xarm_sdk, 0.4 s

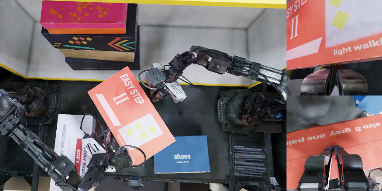R -7 -58 256, -51 51 -70, -81 -55 19, 0. L -123 82 255, 74 -22 -63, -66 -42 -62, 0. Camera -147 -29 989, 20 1 -98, 4 -100 0
right.set_servo_cartesian([-6.7, -58.4, 255.9, 164.5, 43.8, -66.9])
right.set_gripper_position(0)
left.set_servo_cartesian([-123.1, 81.9, 254.7, -135.5, -27.3, -81.9])
left.set_gripper_position(0)

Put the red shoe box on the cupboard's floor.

right.set_servo_cartesian([6.0, -99.3, 254.3, 163.9, 42.3, -68.0])
left.set_servo_cartesian([-62.0, 23.4, 257.4, -133.9, -29.3, -81.7])
